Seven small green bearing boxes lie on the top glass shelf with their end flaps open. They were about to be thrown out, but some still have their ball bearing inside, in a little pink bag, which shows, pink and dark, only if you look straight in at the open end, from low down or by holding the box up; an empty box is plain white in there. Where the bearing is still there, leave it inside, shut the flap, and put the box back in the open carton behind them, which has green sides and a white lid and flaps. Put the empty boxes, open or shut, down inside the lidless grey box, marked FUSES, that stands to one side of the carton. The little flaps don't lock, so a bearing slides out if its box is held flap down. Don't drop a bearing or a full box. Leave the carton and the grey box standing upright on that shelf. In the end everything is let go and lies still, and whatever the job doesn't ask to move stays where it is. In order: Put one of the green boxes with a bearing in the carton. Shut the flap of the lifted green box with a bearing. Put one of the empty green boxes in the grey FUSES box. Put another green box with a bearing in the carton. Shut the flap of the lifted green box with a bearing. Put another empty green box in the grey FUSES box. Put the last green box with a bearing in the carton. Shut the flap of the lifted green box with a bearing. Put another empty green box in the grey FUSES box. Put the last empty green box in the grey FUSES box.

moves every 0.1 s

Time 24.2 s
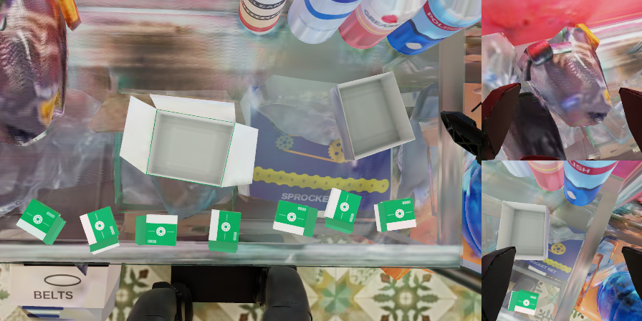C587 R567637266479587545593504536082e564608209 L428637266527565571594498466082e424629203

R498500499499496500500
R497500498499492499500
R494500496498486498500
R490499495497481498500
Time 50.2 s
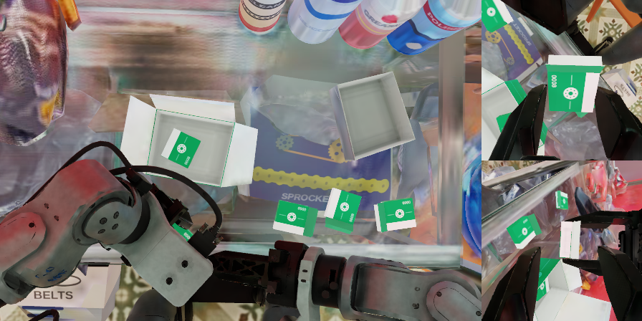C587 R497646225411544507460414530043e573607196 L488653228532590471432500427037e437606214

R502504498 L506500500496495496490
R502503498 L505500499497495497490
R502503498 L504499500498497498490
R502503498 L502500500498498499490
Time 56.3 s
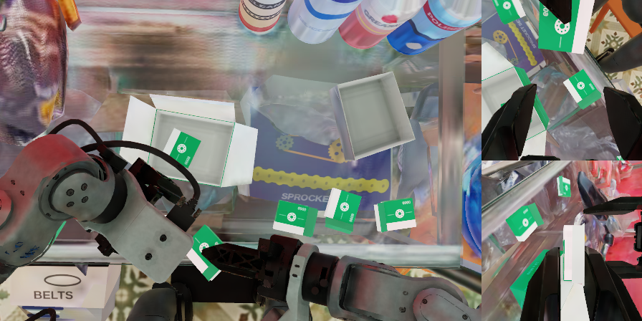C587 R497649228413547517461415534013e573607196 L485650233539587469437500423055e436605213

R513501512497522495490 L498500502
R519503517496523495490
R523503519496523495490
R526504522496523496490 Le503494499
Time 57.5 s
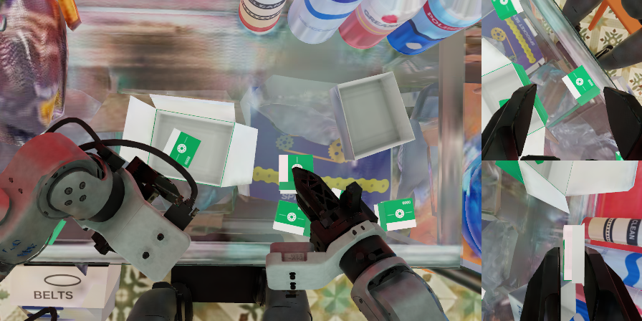C587 R523650250459564565489426566013e573603191 L484650233537588469436500423055e437603213

R530503523495525497490
R529503522495525498490 Le503494499
R528503521495525498490 Le503494499
R526503519495525498490
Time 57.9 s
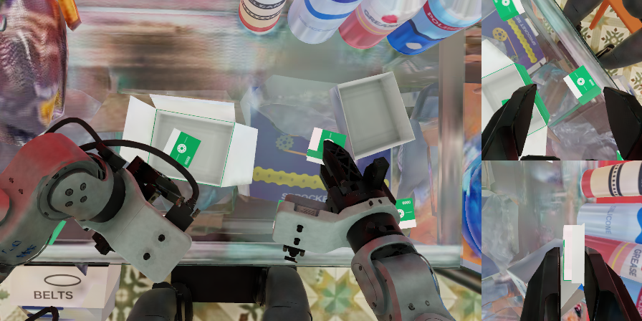C587 R532651256481570569507431572013e570602197 L484650233537588469436500423055e438602213

R525502518495525498490 L499502499
R524502517495525499490
R524502516495526499490
R521501515495525500490
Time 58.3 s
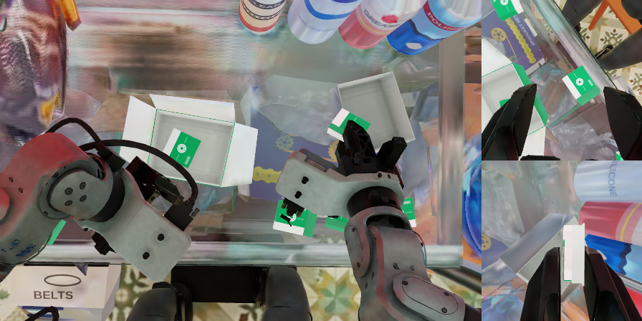C587 R538653261502575566526436572013e565603205 L484650233537588469436500423055e438602213

R520500513495525500490
R518500512496525501490
R517499510496525501490
R515500509496525502490
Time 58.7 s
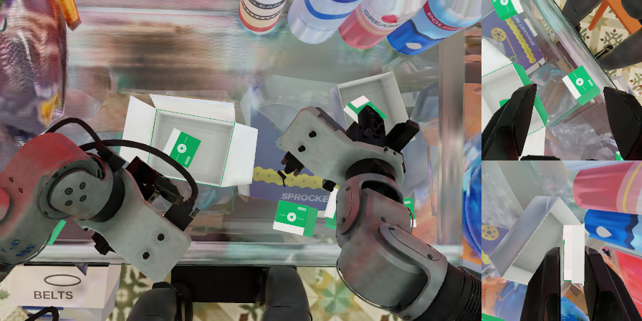C587 R543654265517578560543439567013e560604211 L484650233537588469436500423055e438602213

R514500507495526502490
R512500505495525502490 Le503495499
R511499504495525502490 Le504494499
R510499503497522502490
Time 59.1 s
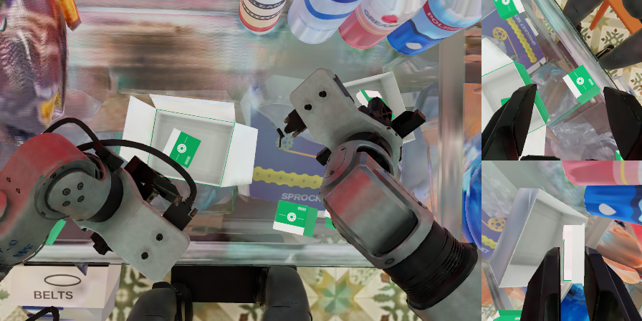C587 R546655267533582546563444554013e552605217 L484650233537588470437500423055e438601212

R508500501497520502490e481496507 L500502500
R509508498499513502490e494499503
R510517495500508500490
R510524493500503500490
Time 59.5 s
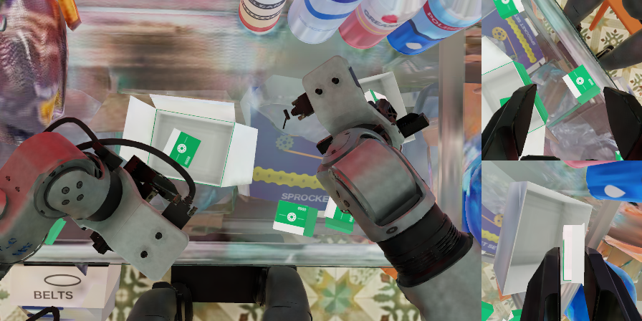C587 R549659265537584539572447545013e550607218 L484650233538587469437500423055e438600212

R508525493
R508522495
R506519495
R505512497
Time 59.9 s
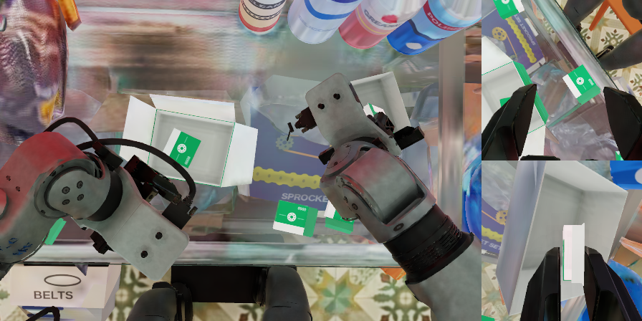C587 R551668263537584539572448545013e553611217 L484650233538587469437500423055e438600212

R504507499
R503502500 L499500500
R503500501 L498500500501500501500
R503499501 L488500500504499505500e497491493
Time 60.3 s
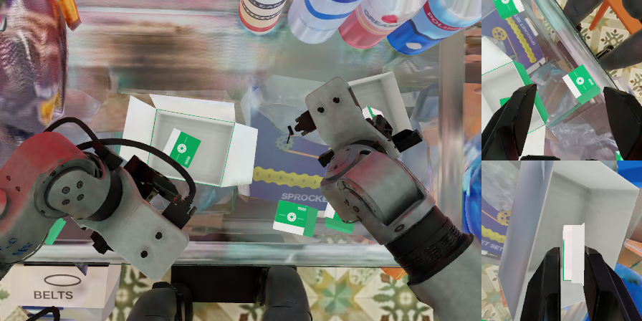C587 R551669262536585539572448545013e554612217 L483650233537588470437500423055e438600212

R503499501e500506501 L479501499507497509500e493489487
R503499500500501498514e501506501 L466503498508497511500
R503497502501500498511 L459507498506496512500
R502497502501500498507 L459506499506497511500
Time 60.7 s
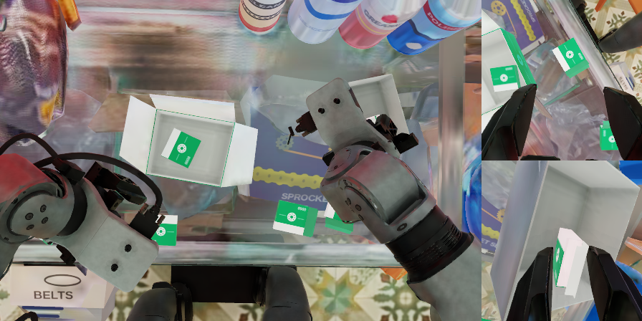C587 R551670262537585539573448545024e554614217 L473649233531593481442503419055e433598205

R501498502 L459508499506498511500
R502498502 L458511498506498512500
L457513498506498512500
R498491503 L459518498507498513500
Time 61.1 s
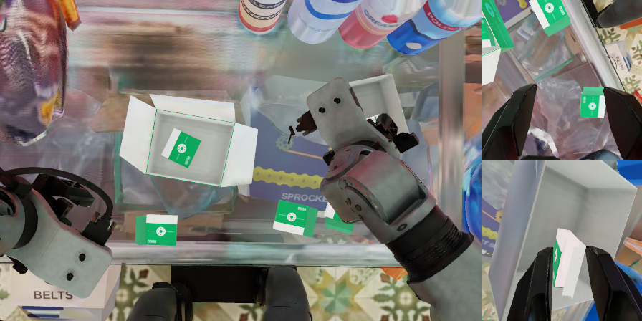C587 R551669262537584539572447545024e554613217 L459652233521597489446502416055e427600199

R496483505 L462522499507498513500
R495481505 L469521499506499512500
R494480505 L476517500505499510500
R494481505 L483513500504499508500
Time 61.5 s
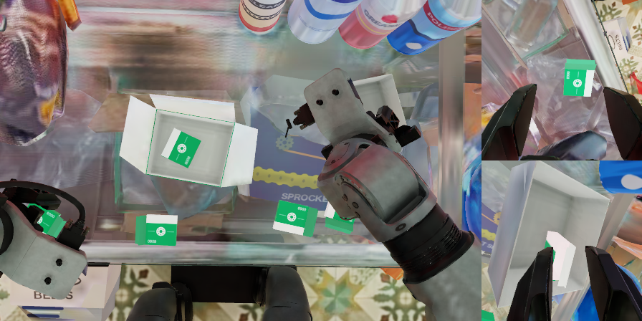C587 R550663264538584540572446545024e552610218 L449659232510599496448501415055e424603195

R495481505 L487511499503499507500
R497484504 L490509499502500506500e495509497
R498486503 L491507500502500505500e496509498
R499488504 L494503502503501504500
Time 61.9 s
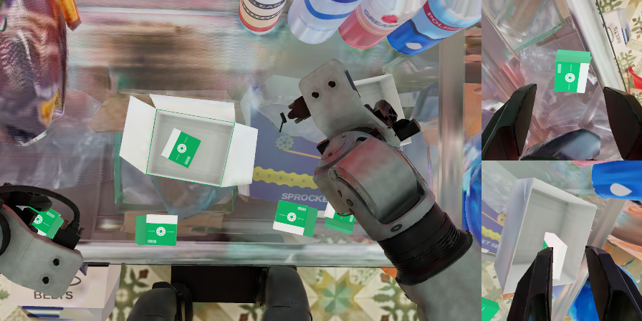C587 R547658265537584539572448545024e549608218 L446662232505600498450501414055e422605194

R499489504 L495501503504501504500
R500491503 L496503501502501503500
R501491503 L495504500501501503500
R500491503 L494506499501500504500
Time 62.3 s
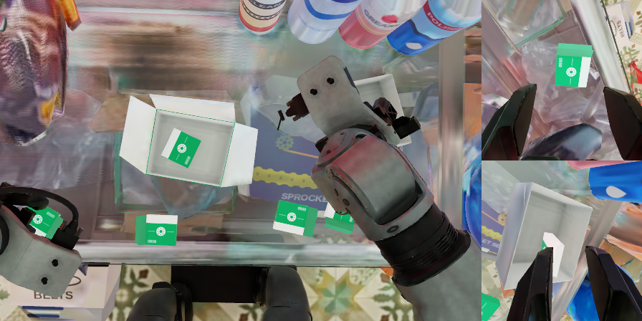C587 R547656265537585539572448545024e548606219 L445662232502600500449501414055e422606193

R500490504 L493507499501500504500
R501493503 L494505499501500503500
R502495502 L496503499
R502496502 L498502499
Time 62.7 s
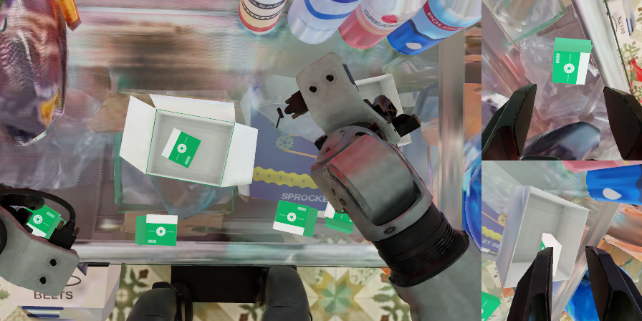C587 R546655266537585539572448545024e547606219 L443663232501600501450501413055e421606193

R502496502 L499502499
R502496502 L499502499
R502496502 L499502499
R502496502 L499502499
R502496502 L499502499
R502496502 L499502499
R502496502
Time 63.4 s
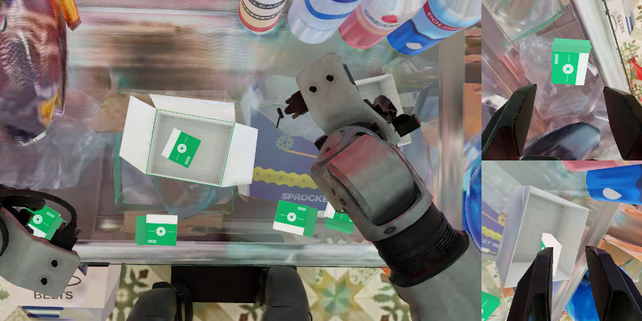C587 R546655266537585539572448545024e547606219 L443664232500600501449501414055e422606193

R502496502
R502497502
R502498501
hold
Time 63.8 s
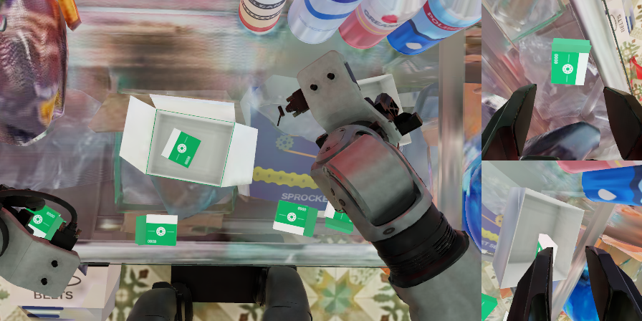C587 R547654266538584540572447544024e547605219 L443664232500600501449501414055e422606193

hold
hold
R499499499500496499521 L500506500500502500500
R497499499501492499521 L499511500500503500500
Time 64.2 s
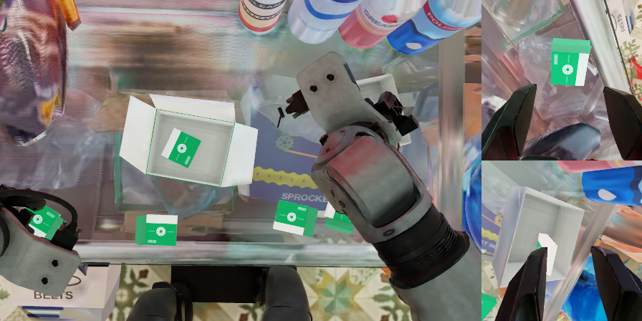C587 R547654266537584540571446546038e548605218 L443665232499600501449501414055e422606193

R492498497502486498512 L499520500500503500500
R488497496503481497500 L499524502500502500500
R482497493503478497500 L499523502
R479497491503477498500e512490490 L499518502
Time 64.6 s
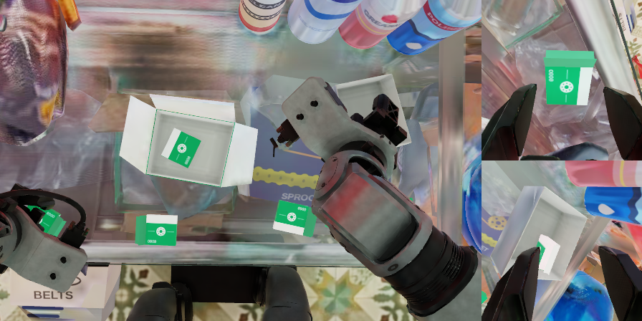C587 R543653264530581550557442558044e552604216 L443673232499600500446500416055e422607196

R473498488503477498500e509488490 L499511502
R472499486503477498500 L499506502e498506501
R469503482502477498500 L499502502e498506499
R469500483503478499500 L500500502
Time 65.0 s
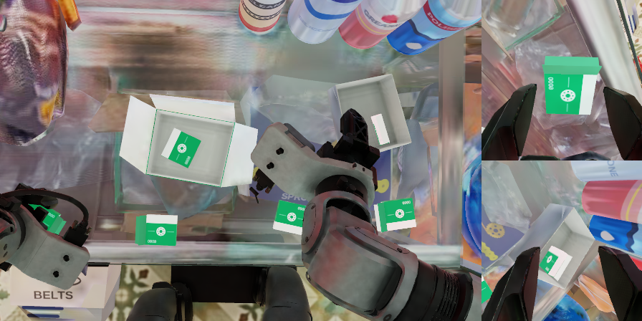C587 R534652260518578560537438569044e555601213 L443675232500600500446500416055e422608197

R467497484504477500500 L499500501501500500472
R468496484504477500500 L499500500500500500472
R468495484505477500500e501491495 L499500500500500500483
R468494485505478501500e500490495 L500500500500500500490
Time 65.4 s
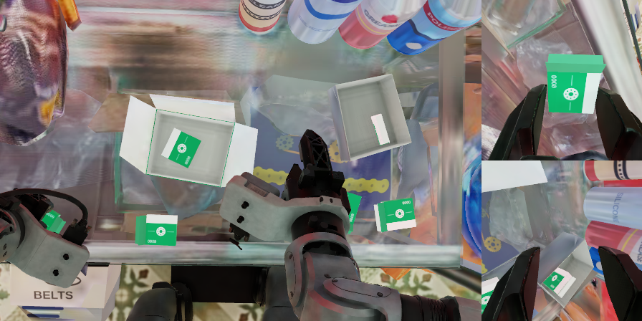C587 R523650255500574567517434573044e556599212 L443675232500600502446501416038e422609196

R469498484504478501500 L500496500500500500490
R471501483503478500500 L500493500500500500490
R473498486504479500500 L503478501499499498490
R474496488504481501500 L507466501498498496490
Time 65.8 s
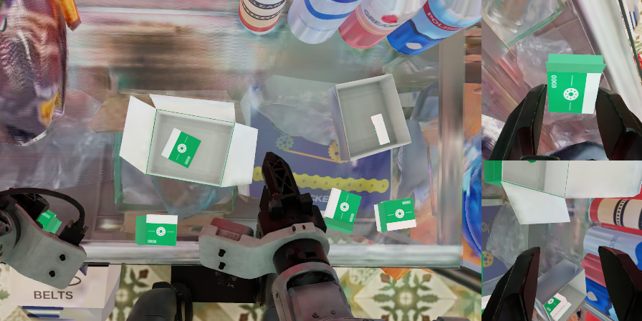C587 R514650249483572567498432573044e556598211 L443671233499600501446501416038e422608196

R479496491504485502500 L509466500498498495490
R481497491503486502500 L517469500496496492490
R481497491503485502500 L526470501494495489490
R482498491503485502500 L529471502493494488490
